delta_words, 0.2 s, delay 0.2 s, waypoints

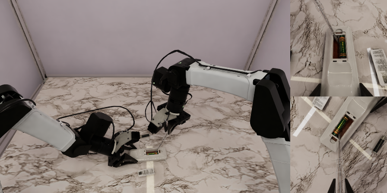R 92 538 448, -13 98 -16, -68 3 74, 13. L -33 614 393, 82 57 9, 10 0 -99, 51. Camera 628, 1 64 76, 100 -1 0

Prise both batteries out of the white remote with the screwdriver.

R left 4 down 10 near 4 tipnear 2 cw 1 tipleft 4 close 13 L away 1 ccw 1 close 41
